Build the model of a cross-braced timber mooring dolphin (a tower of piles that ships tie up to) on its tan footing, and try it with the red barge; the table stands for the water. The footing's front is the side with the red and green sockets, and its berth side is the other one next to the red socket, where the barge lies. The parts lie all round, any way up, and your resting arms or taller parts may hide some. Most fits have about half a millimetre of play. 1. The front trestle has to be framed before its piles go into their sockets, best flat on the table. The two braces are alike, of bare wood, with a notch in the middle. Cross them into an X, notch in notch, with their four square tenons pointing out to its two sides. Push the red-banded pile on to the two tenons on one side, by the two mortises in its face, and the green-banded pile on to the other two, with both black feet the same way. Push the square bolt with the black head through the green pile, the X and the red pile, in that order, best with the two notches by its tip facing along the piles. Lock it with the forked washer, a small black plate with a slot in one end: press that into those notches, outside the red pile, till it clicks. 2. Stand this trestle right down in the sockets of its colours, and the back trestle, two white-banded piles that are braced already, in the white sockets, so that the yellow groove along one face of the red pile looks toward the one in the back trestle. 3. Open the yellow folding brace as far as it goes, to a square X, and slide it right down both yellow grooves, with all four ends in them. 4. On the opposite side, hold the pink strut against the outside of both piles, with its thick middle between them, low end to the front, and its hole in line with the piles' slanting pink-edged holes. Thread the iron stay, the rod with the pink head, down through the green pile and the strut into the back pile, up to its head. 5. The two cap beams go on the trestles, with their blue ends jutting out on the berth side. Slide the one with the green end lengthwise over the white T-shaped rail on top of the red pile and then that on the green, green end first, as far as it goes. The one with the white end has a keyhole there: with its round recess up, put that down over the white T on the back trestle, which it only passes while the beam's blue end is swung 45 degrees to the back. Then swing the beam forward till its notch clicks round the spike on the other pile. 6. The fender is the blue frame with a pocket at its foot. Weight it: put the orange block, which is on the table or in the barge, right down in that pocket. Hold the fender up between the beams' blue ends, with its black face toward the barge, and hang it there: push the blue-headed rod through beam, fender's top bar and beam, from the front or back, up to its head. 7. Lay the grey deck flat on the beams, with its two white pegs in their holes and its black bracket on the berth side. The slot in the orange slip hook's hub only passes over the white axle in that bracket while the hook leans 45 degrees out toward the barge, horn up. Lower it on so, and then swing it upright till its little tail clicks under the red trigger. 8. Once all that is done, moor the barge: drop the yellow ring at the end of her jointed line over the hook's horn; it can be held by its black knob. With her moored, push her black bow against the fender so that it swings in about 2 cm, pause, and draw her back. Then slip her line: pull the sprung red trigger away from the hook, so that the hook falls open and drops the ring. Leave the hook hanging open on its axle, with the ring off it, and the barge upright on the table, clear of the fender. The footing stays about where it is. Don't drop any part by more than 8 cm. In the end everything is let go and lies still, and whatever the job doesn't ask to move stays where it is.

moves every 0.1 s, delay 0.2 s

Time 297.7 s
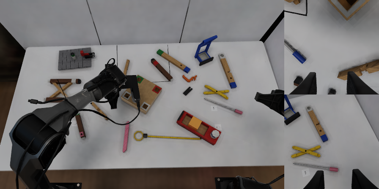C564 R599637316520573566596500471028 L470686347480595525528530409030

L516491533504457477500
L515494535503458477500
L514500537503459477500
L513505539503460477500
L513514539502464479500
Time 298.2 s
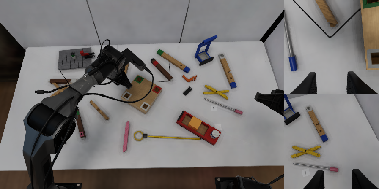C564 R599637316520573566596500471028 L475686361494597523581518444030

L514520539502468480500
L513523530502479486500
L512523523503488491500
L510510514503496495500
L508498510503498496500
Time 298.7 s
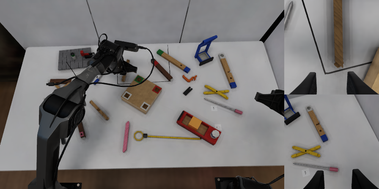C564 R599637316520573566596500471028 L476700373503598522598501481030

L507489508503499496500
L506486508504499496500
L506487507504499497500
L505487506503500497500
L505488505503500497500
